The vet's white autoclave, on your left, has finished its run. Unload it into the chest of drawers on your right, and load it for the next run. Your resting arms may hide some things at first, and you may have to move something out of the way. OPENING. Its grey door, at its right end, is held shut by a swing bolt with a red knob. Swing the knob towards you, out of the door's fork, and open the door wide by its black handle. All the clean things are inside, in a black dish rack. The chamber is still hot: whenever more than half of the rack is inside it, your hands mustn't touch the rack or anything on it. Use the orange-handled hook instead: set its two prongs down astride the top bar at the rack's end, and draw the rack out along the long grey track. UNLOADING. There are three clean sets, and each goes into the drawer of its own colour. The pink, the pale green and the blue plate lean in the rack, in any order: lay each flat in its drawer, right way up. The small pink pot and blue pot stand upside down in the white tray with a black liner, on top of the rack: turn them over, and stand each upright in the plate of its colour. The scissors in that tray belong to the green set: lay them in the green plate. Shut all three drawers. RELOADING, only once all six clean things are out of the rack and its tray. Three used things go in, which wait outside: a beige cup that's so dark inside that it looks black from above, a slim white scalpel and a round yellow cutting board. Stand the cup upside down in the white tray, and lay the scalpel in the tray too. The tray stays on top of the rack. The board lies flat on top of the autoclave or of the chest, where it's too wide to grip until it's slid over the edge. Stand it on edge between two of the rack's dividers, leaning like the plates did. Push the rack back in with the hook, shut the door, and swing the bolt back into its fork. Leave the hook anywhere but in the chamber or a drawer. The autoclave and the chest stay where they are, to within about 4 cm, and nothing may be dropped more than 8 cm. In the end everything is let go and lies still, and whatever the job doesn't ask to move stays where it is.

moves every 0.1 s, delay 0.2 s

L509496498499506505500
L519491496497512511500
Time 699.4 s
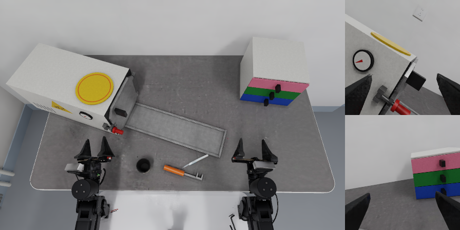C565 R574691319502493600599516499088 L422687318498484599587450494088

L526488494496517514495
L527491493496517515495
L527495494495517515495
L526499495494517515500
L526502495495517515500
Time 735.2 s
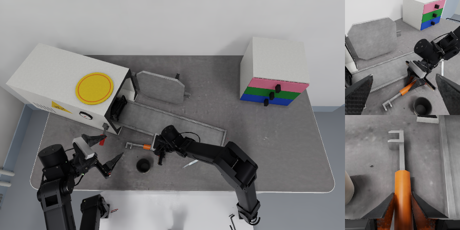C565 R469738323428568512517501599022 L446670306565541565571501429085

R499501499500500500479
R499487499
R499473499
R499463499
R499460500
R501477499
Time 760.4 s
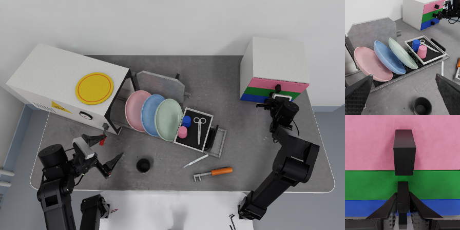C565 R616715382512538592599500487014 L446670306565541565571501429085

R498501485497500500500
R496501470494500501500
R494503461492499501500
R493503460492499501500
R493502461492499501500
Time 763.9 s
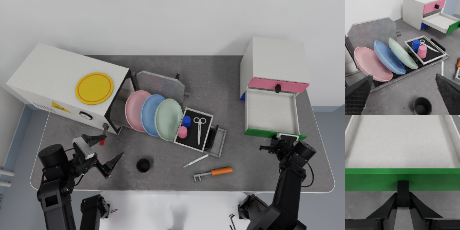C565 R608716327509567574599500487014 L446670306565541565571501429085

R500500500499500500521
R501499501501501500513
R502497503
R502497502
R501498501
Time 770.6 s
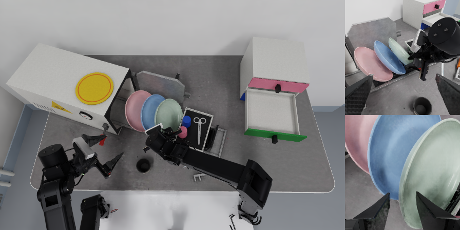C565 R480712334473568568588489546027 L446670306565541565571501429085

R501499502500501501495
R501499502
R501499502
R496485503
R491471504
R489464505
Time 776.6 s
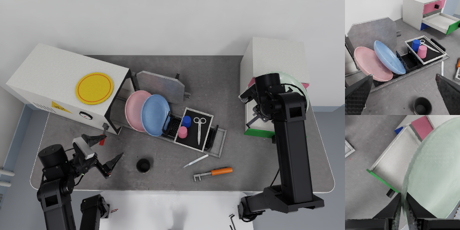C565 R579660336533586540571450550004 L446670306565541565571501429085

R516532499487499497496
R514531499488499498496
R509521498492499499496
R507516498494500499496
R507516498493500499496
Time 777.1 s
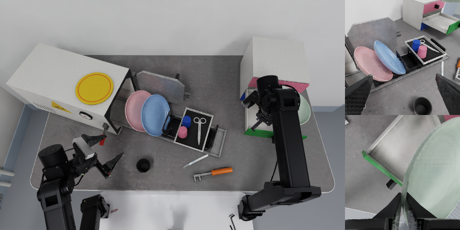C565 R589677335539590519569458559004 L446670306565541565571501429085

R507517498493500499496
R506514498494500499496
R505510498496500499496
R504509498496500499496
R504508498496500500496
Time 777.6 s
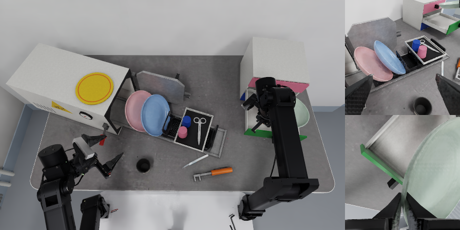C565 R592684335541591511568462563004 L446670306565541565571501429085

R504507497496500500496
R503507497497500500496
R503508497497500500496
R502505498
R501502498
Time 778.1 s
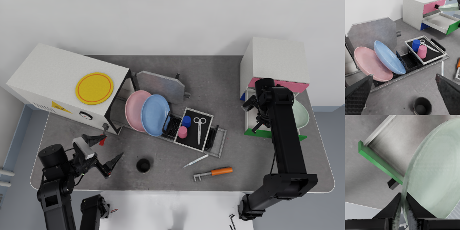C565 R594687335542591507568464564004 L446670306565541565571501429085

R500500497
R500500497
R500500497
R500500497
R500500498
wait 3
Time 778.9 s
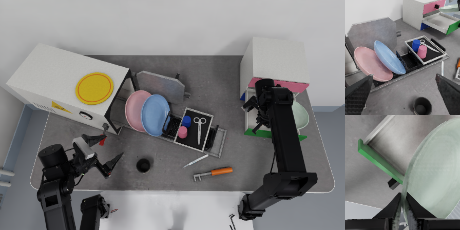C565 R594688335542591505568465565004 L446670306565541565571501429085

R498512505499504499496
R497524510498509497496
R496532514498512496496
R497532515500513496496
R500528519506512495496
R501526523510510495496
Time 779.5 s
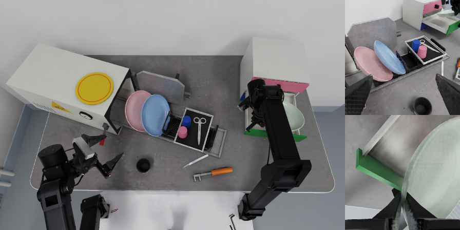C565 R593697338544590498573466559004 L446670306565541565571501429085

R501523526513509495496
R501522525513508495496
R502515518510506496496
R502514513509505497496
R502514510509504497496
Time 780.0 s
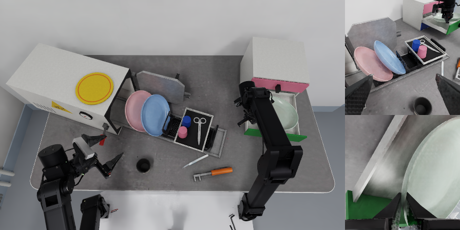C565 R592709347549587504578454543004 L446670306565541565571501429085

R501514509509503498496
R501510509508503498496
R501506508507503498496
R501505505506502498496
R501506503505501498496
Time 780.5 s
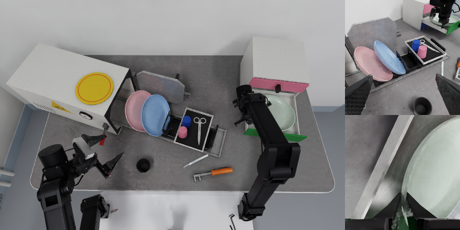C565 R592716350551585510579449535004 L446670306565541565571501429085

R502505503504501498496
R501506503504501498496
R500506503503501499496
R500503502
R500502502
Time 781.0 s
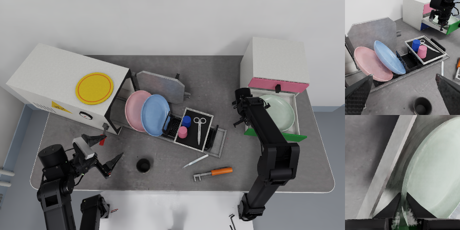C565 R593719351553584515578445531004 L446670306565541565571501429085

hold
hold
hold
hold
hold
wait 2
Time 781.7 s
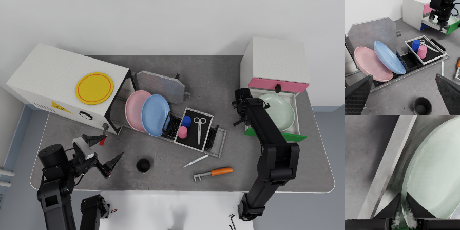C565 R593719351553583516578445530004 L446670306565541565571501429085

hold
R500500499500500500518
R500500499500500500518
R499501500500500500512
hold
hold
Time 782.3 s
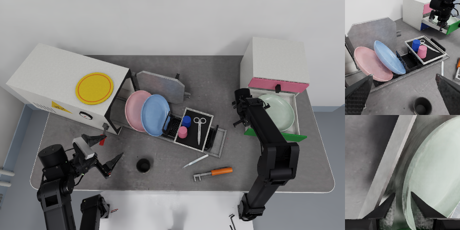C565 R593719352553583516578444530020 L446670306565541565571501429085

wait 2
R491480497
R482460494
R473454492501502503500
R471459489501504506500
R467480487501505509500
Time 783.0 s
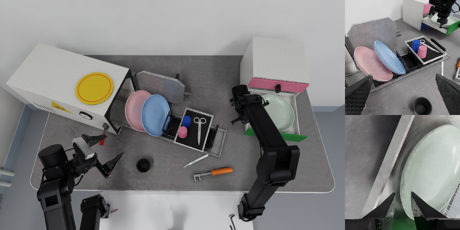C565 R588710352553583517578445529020 L446670306565541565571501429085

R463495487501506511500
R462502489502507512500
R462502491503507513500
R463501492503507513500
R463500492504507512500
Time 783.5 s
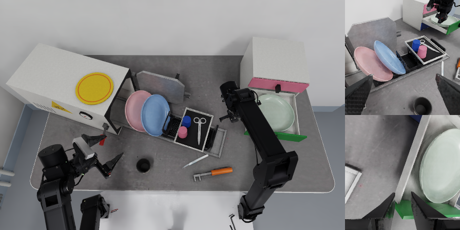C565 R571703348541590517587456521020 L446670306565541565571501429085

R462500492504507512505
R462500492504507512505
R463500492504507512500
R462499493504507513500
R462499493504507513500
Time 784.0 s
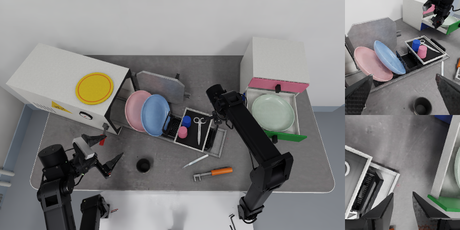C565 R552704344526595519596472510024 L446670306565541565571501429085

R465500494504507512500
R478499496502505508500
R482499497502504506500
R483499497502503506500
R482499497502503506500
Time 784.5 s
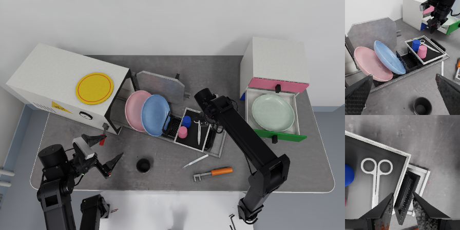C565 R537704341512597522599488500025 L446670306565541565571501429085

R486498498502503505500
R489498498502502504500
R491499498501501503500
R492499498501501503500
R492499499501501503500
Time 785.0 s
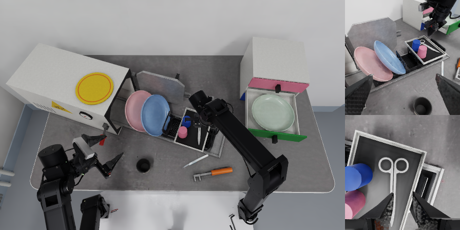C565 R530704340506597524600495496025 L446670306565541565571501429085

R492498499501501503500
R493498499
R496498499
R498498500
hold
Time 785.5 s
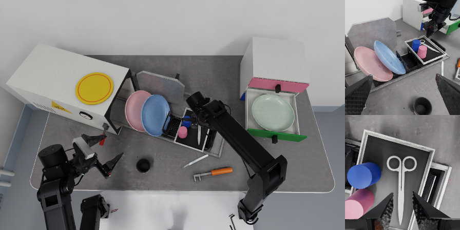C565 R527705340503597524600499494025 L446670306565541565571501429085

hold
R500508502501501501500
R499516503
R499518504
R499514505501501501500
R500509503
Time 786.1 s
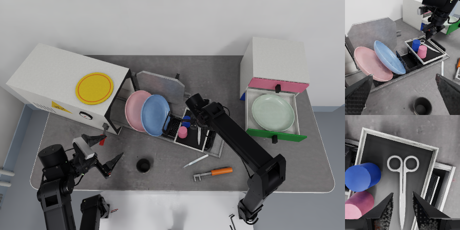C565 R526708340502597525600499493025 L446670306565541565571501429085

R501508502
R501508501
R501508501
R500508501
R500508501
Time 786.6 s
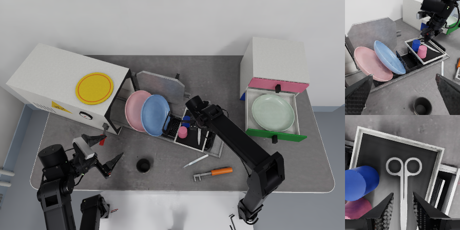C565 R526713341502597525600500492025 L446670306565541565571501429085

R500509501
R501506501
R501503501
hold
hold
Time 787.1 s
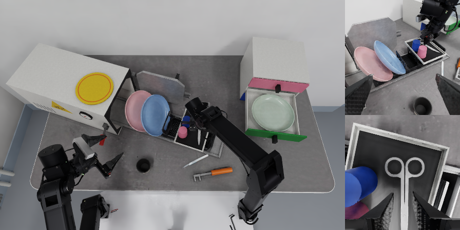C565 R526716341502597525600500492025 L446670306565541565571501429085

hold
R501503500
R500506499
R500505500
R500505500
R500506500
R500505500
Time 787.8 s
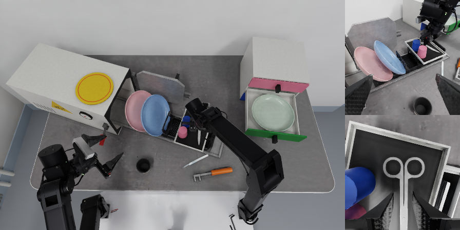C565 R526718341502597525600500492025 L446670306565541565571501429085

R499505501
R499506500
R500505500
R500500500
hold
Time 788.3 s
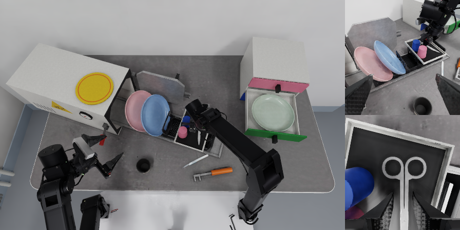C565 R526719341502597526600500492025 L446670306565541565571501429085

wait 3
R500500500
R500499500500500500474
R500499500500500500474
R500500499500500500488
R500500500500500500490
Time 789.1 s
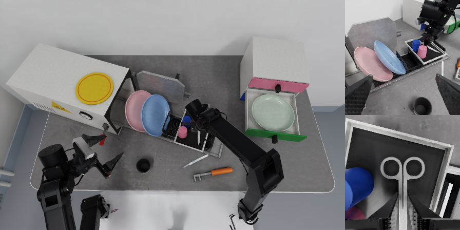C565 R527719341502597526600500492011 L446670306565541565571501429085

R500500500500500500490
R500499500500500500490
R500487500
R500475500
R500467500
R501466498
R501478498
R501491498
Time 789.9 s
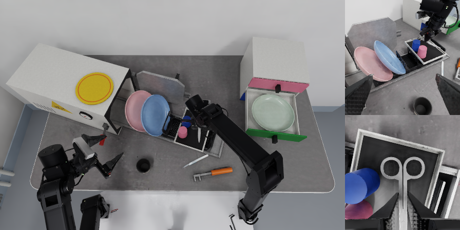C565 R526711342502597525600500492011 L446670306565541565571501429085

R501498498
R500498499
R500498500
R500498500
R501498500
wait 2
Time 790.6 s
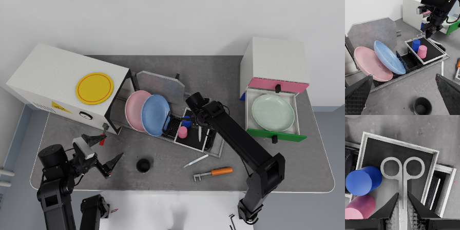C565 R526707341502597525600500492011 L446670306565541565571501429085

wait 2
R515498504
R529496508
R537494510500499500490
R524496507
R521497506500497501490
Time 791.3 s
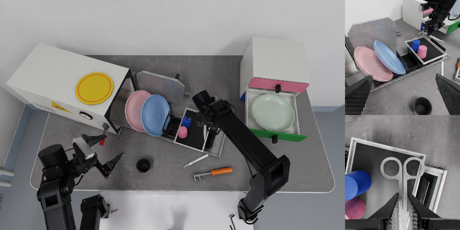C565 R534706343503597525600499491011 L446670306565541565571501429085

R527496507500497502490
R534494510
R522496507
R521497507500496501490
R527495508500496501490
